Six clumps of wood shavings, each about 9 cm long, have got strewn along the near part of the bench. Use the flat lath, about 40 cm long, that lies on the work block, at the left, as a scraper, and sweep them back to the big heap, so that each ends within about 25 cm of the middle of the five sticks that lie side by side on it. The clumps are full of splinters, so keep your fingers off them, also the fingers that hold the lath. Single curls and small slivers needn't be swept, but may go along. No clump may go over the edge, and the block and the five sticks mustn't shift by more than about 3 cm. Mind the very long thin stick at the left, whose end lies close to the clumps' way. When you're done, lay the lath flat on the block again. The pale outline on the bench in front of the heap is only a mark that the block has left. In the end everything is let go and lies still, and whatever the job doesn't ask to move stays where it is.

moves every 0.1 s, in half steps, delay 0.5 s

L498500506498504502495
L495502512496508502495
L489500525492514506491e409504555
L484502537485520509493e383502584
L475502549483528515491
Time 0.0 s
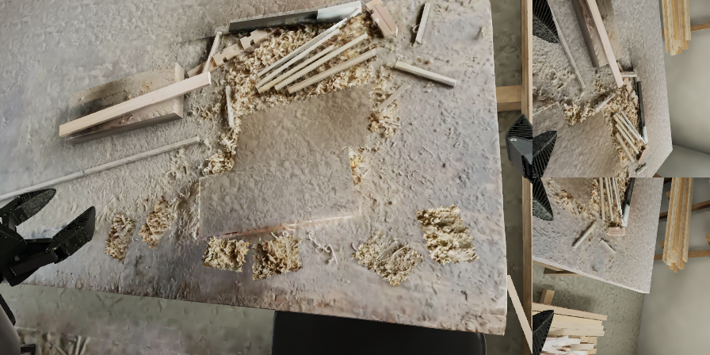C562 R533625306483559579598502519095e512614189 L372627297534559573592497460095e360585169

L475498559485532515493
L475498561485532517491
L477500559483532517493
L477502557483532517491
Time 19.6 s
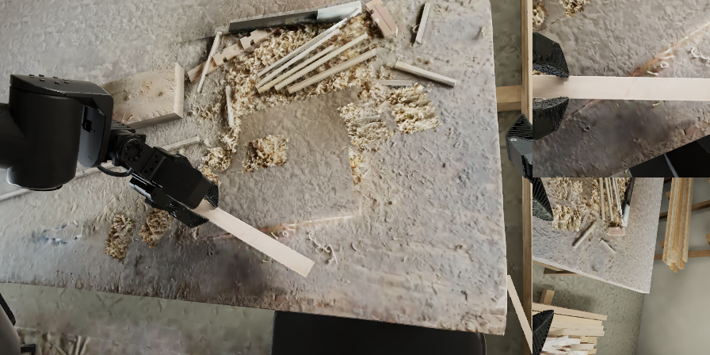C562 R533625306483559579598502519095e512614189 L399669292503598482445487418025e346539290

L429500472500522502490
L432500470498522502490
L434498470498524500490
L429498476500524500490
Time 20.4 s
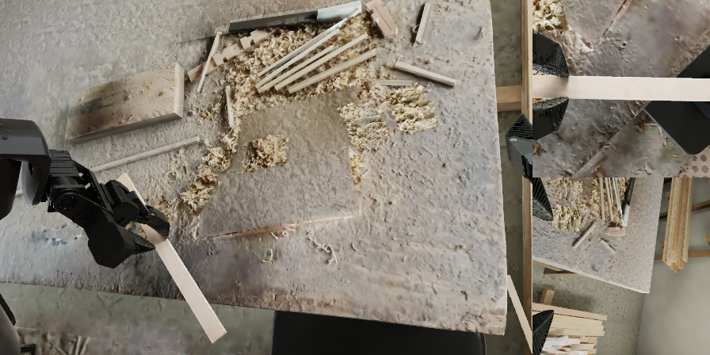C562 R533625306483559579598502519095e512614189 L373669281496598482419487443025e335530280

L427498476500524502490
L425498474500524502490
L425500474500522504490
L425500474498522504490
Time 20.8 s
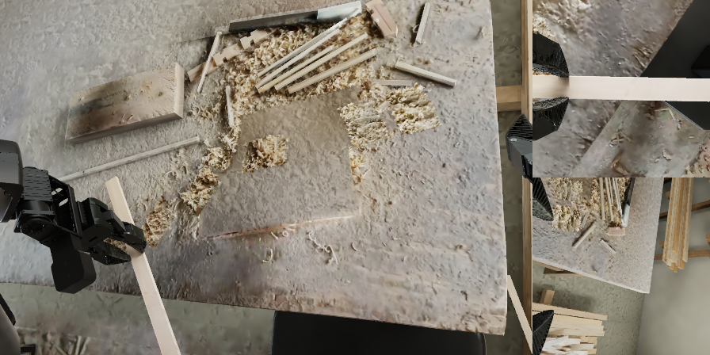C562 R533625306483559579598502519095e512614189 L362669277494598483411487456025e333525277

L425498472498524502490e498490494
L427498474500524502490e496490492
L457498484500512502490
L463502488500510502490
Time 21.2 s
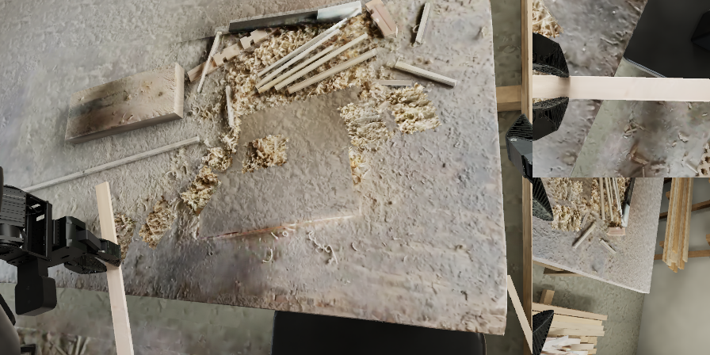C562 R533625306483559579598502519095e512614189 L346669271491598485404487475025e334521276

L462506492500514500490
L457508484500512502490
L465508486500510502490
L475506487498506502490
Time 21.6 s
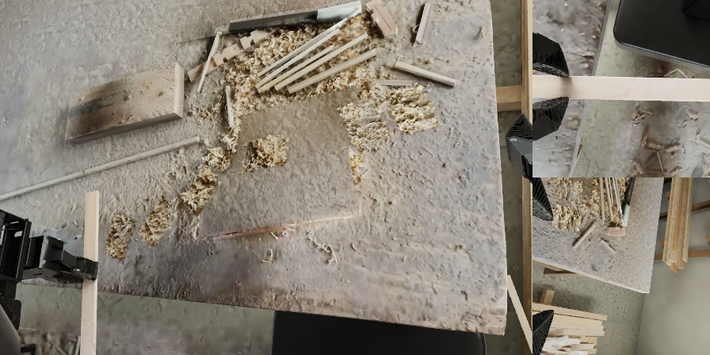C562 R533625306483559579598502519095e512614189 L335669266488598486402487488025e335519275

L486510493
L492514496
L496516498
L496514500
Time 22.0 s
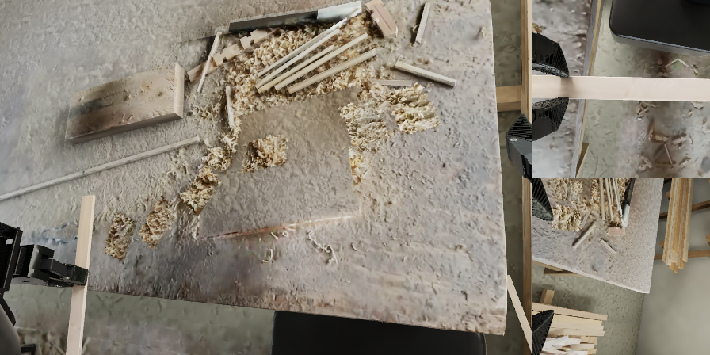C562 R533625306483559579598502519095e512614189 L329670265487598488401487497025e334520275

L498512500
L498510500
L498510500
L498510502
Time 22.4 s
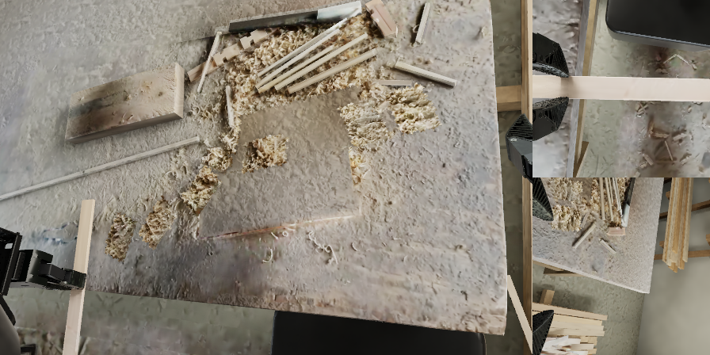C562 R533625306483559579598502519095e512614189 L326673263487598487401486499025e333522275

L498506500
L498504500
hold
hold
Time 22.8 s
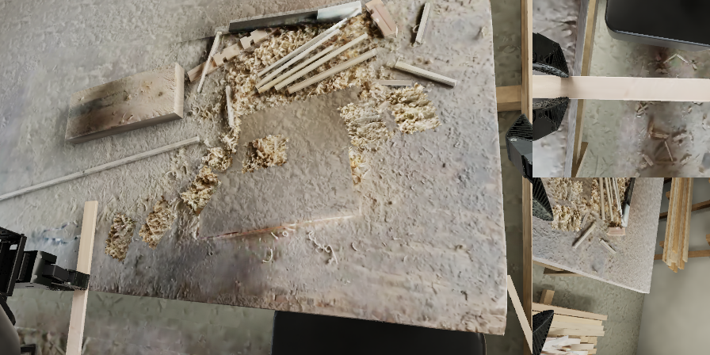C562 R533625306483559579598502519095e512614189 L326675263487598487401486499025e333524275

hold
hold
hold
hold
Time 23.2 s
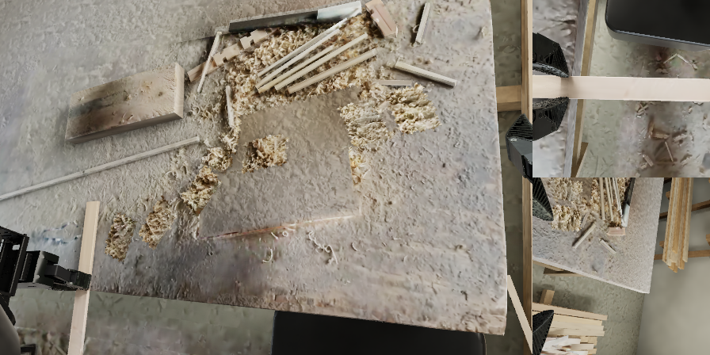C562 R533625306483559579598502519095e512614189 L326676263486598487401486499025e333525276

hold
L504498504500502500490
L510498509500504500490
L527498519500510500490
L545500526498516500490
L563500525498520500490
L569500522498522498490
L576500506498522498490
L574498498500520500490
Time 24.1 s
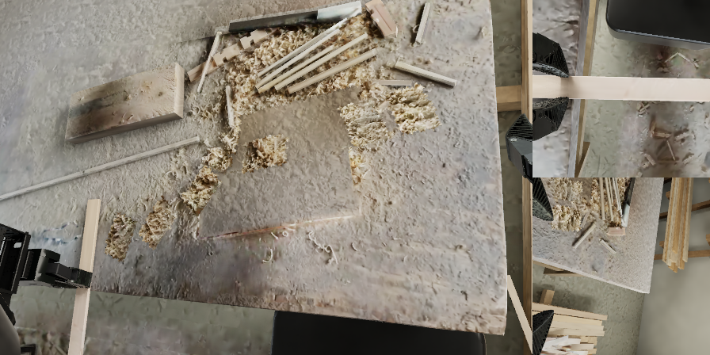C562 R533625306483559579598502519095e512614189 L328676266485598488401485502025e334525277

L577500482498514498490
L574500474498512498490
L570500466498506498490
L570500462
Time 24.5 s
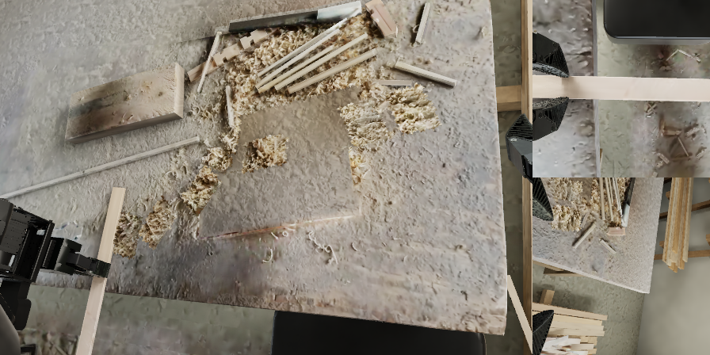C562 R533625306483559579598502519095e512614189 L340676271483598490402485516025e338526281

L568500462498496498490
L570500460498492498490
L570500460498488498490
L572500460496486498490
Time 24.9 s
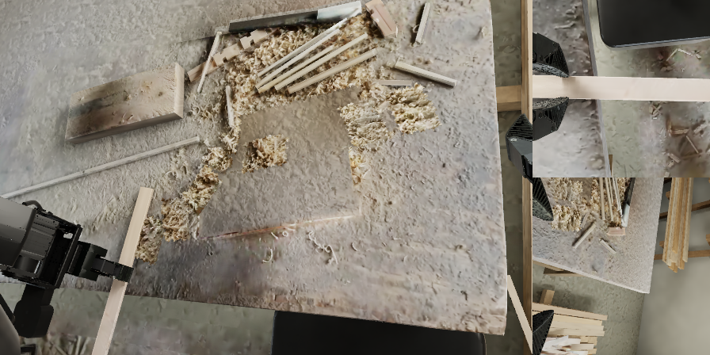C562 R533625306483559579598502519095e512614189 L352676268483598492404485523025e341529285

L572500462496482498490
L574500466498478498490
L574498468498474498490
L576498470498474498490
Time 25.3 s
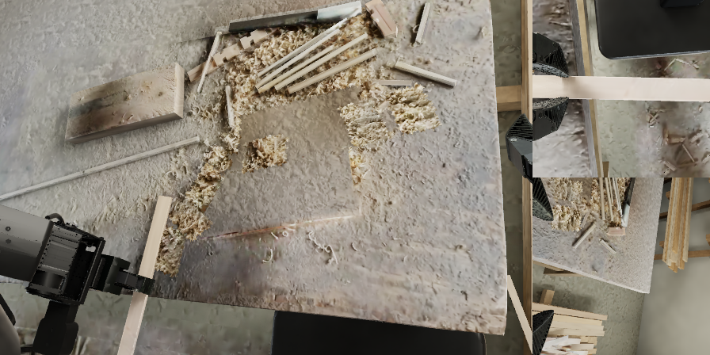C562 R533625306483559579598502519095e512614189 L367676261483598491403485518025e341536286

L576500474498472498490
L577500476498470496490
L577500482498470496490
L579498484498470498490
